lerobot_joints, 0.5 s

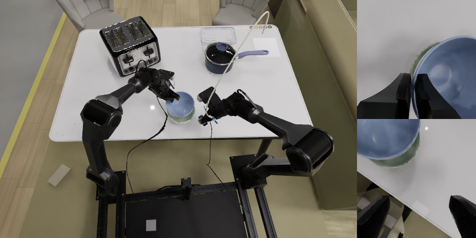R joints 29 75 -44 -1 41 1, 239 -137 133, 33 21 -92, 55 -83 0, 81. L joints -34 111 -83 -15 52 8, 352 37 101, 12 -30 -95, -53 -82 20, 3. Camera -184 8 910, 47 -1 -88, -5 -100 -2
{"right_j1.pos": 29.4, "right_j2.pos": 74.6, "right_j3.pos": -44.0, "right_j4.pos": -0.7, "right_j5.pos": 40.6, "right_j6.pos": 1.2, "right_grip.pos": 99, "left_j1.pos": -34.3, "left_j2.pos": 110.8, "left_j3.pos": -82.8, "left_j4.pos": -15.2, "left_j5.pos": 51.8, "left_j6.pos": 8.2, "left_grip.pos": 4}

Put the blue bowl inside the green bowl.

{"right_j1.pos": 29.4, "right_j2.pos": 74.6, "right_j3.pos": -44.0, "right_j4.pos": -0.7, "right_j5.pos": 40.6, "right_j6.pos": 1.2, "right_grip.pos": 100, "left_j1.pos": -34.2, "left_j2.pos": 112.1, "left_j3.pos": -80.0, "left_j4.pos": -16.7, "left_j5.pos": 47.9, "left_j6.pos": 10.4, "left_grip.pos": 0}
